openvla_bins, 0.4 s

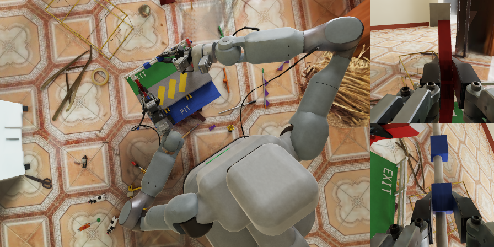R -104 -273 1028, -89 -4 46, -33 -62 -71, 20. L -206 -173 1104, -51 -86 3, 86 -51 4, 12. Camera 1533, 0 -5 -100

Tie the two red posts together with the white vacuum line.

128 128 129 177 99 132 0 128 128 128 128 128 128 25
